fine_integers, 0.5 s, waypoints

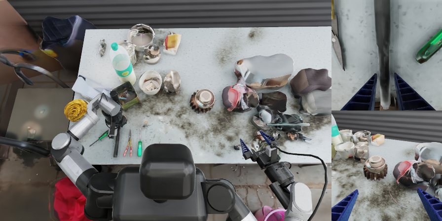R 242 -427 258, 90 34 -27, 36 -93 2, 103. L 357 278 14, -19 2 -98, 5 100 1, 31. Camera 52 -25 1171, 33 1 -94, 0 -100 -1
24228,-42709,25836,-23059,-4470,-17557,10340,35738,27762,1422,-785,-29445,-180,3131

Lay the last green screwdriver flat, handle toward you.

24228,-42709,25836,-23059,-4470,-17557,10340,34710,29633,5724,-6431,-29782,-333,3706
